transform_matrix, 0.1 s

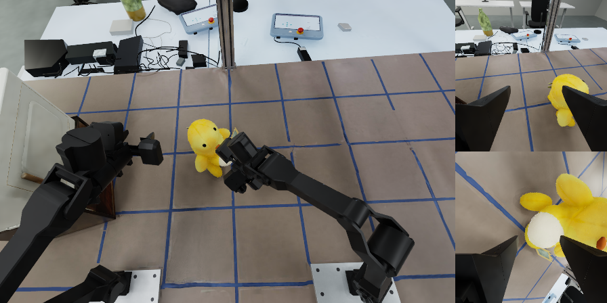R 366 -3 130, 41 40 -82, 51 64 57, 56. L 375 243 329, 85 -16 -50, -16 -99 4, 71. Camera 99 -16 808, 42 4 -91, -1 -100 -5
right matrix: -0.758 0.511 0.406 0.366 0.650 0.643 0.404 -0.003 -0.054 0.570 -0.820 0.130; gripper: 0.056
left matrix: 0.503 -0.156 0.850 0.375 -0.042 -0.987 -0.156 0.243 0.863 0.043 -0.503 0.329; gripper: 0.071

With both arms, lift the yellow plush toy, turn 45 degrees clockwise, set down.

right matrix: -0.619 0.680 0.394 0.405 0.766 0.412 0.493 -0.024 0.173 0.607 -0.776 0.137; gripper: 0.057
left matrix: 0.576 -0.197 0.794 0.360 -0.090 -0.980 -0.178 0.205 0.813 0.031 -0.582 0.284; gripper: 0.069
